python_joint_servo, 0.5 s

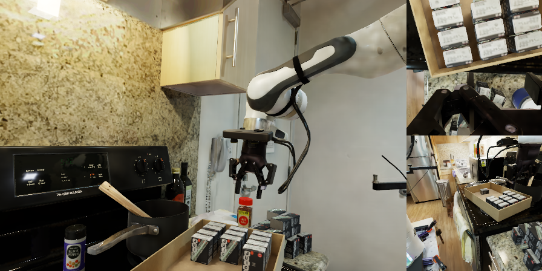R joints 1 2 -23 -111 11 112 73, 539 -170 161, 5 17 -99, 99 -14 2, 64. Camera 330 532 325, 46 -89 0, -89 -46 5
arm.servo_j([0.016, 0.038, -0.397, -1.944, 0.200, 1.963, 1.276])
arm.gripper.move(0.064)

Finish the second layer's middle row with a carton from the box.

arm.servo_j([0.283, 0.144, -0.134, -1.930, -0.489, 1.992, 1.956])
arm.gripper.move(0.063)
